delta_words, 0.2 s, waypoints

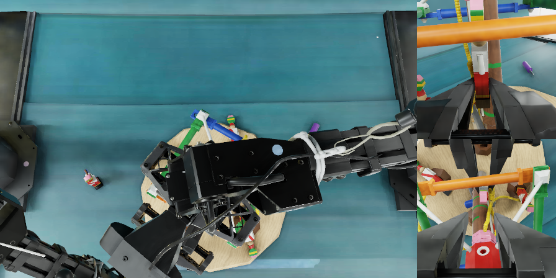R -13 528 62, -6 100 1, -79 -5 61, 24. L -12 647 78, 61 -12 78, 79 8 -60, 11. Camera 775, 1 96 28, 100 -1 0

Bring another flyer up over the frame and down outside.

R right 0 open 1 L right 1 up 13 near 3 tipright 1 close 11
